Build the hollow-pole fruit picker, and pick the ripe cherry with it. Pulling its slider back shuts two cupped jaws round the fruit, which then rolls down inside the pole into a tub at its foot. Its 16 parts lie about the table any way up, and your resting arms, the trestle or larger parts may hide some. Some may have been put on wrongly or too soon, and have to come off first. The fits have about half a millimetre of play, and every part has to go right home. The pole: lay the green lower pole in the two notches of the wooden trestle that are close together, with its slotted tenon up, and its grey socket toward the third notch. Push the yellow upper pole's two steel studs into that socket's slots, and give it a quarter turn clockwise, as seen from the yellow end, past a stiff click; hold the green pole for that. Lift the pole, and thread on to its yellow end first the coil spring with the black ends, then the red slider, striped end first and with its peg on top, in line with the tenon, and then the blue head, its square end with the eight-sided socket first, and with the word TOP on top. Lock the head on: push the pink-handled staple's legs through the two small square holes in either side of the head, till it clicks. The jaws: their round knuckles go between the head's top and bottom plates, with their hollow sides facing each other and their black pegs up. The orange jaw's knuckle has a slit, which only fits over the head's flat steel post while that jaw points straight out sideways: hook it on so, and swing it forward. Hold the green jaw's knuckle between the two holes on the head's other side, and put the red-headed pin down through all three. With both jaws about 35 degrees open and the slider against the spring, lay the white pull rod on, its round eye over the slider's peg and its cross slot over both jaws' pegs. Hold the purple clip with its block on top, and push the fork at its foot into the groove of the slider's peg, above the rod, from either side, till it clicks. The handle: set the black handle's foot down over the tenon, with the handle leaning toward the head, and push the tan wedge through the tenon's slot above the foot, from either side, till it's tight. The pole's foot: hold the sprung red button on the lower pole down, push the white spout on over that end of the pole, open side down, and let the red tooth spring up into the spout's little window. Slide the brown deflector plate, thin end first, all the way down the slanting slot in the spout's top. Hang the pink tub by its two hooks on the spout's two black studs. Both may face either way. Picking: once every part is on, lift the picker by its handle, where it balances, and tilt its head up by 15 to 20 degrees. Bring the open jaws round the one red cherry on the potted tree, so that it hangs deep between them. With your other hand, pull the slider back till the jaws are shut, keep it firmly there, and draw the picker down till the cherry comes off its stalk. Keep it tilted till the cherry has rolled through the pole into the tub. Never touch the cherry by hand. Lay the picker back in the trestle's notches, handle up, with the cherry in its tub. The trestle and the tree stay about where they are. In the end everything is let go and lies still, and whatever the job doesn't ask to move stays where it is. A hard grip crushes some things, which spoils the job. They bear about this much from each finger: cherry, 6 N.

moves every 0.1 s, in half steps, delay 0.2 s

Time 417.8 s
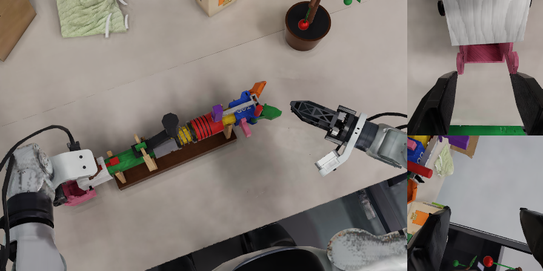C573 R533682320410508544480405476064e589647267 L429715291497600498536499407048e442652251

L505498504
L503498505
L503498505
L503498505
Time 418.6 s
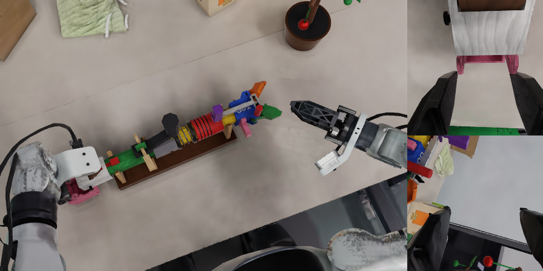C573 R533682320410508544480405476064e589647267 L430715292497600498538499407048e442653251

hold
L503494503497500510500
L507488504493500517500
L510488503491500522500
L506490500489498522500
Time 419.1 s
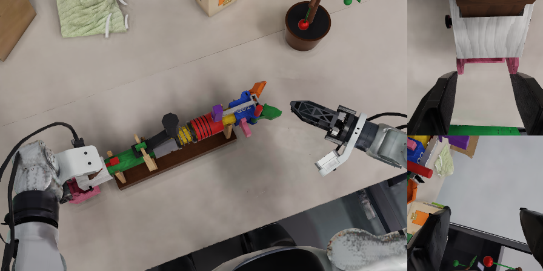C573 R533682320410508544480405476064e589647267 L431713293492600498537501407048e442652252

L507492498489498522500
L506492500489498522500
L503496497493498517500
L497498495495498509500
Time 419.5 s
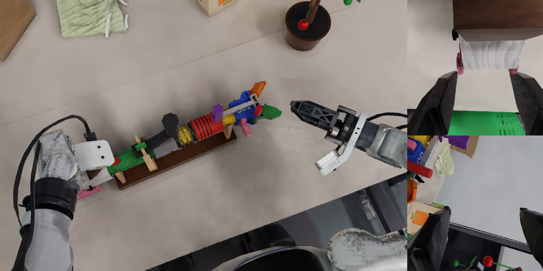C573 R533682320410508544480405476064e589647267 L433712294480598492537500407048e445650255

L496500494
L496500499
hold
L496500499
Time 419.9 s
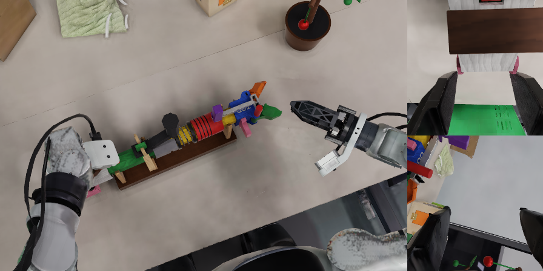C573 R533682320410508544480405476064e589647267 L434711294477597490537499407048e446649256

hold
hold
hold
hold
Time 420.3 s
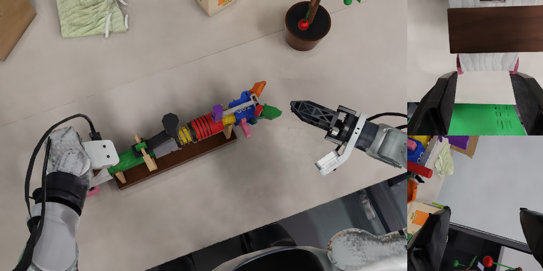C573 R533682320410508544480405476064e589647267 L433712293476597490537499407048e446649257

hold
L505498504
L511498506499500502500
L511498506
L513500504
L517500506
L517500506
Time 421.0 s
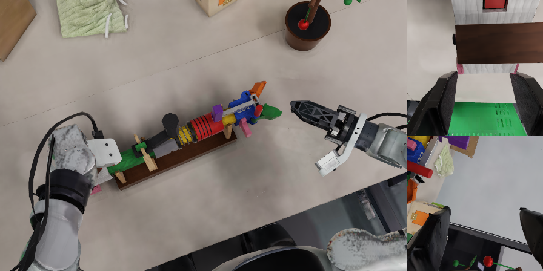C573 R533682320410508544480405476064e589647267 L434711294474596489537500407048e447649258

L517500506
L519502506
L517500506
L511502504
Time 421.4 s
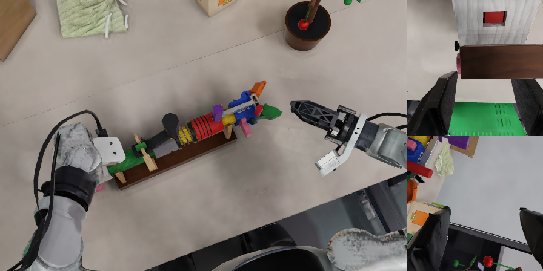C573 R533682320410508544480405476064e589647267 L436711295474596489537500407048e447649259

L508504502
L506506502
L504508499
L503510499
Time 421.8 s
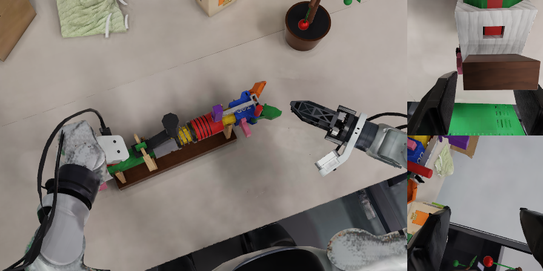C573 R533682320410508544480405476064e589647267 L437711296474596489537500407048e448649259

L504512499
L504510499
L500500500500500500500
hold
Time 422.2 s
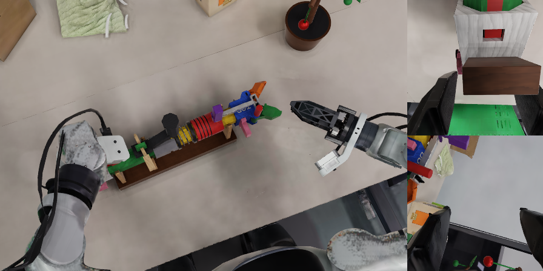C573 R533682320410508544480405476064e589647267 L437712296474596489537500407048e448649260

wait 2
L504502499
L506500500
L506500500
L506500500
L504500501
L504502501
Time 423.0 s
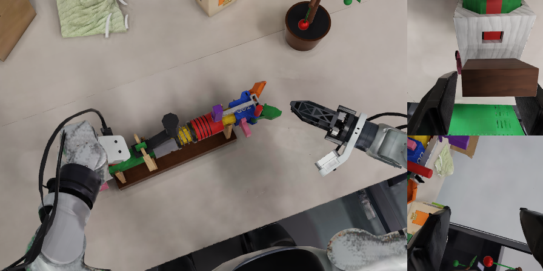C573 R533682320410508544480405476064e589647267 L438712296474596489537500407048e448649260

L504504501
L502506501
L502508501
L503510499
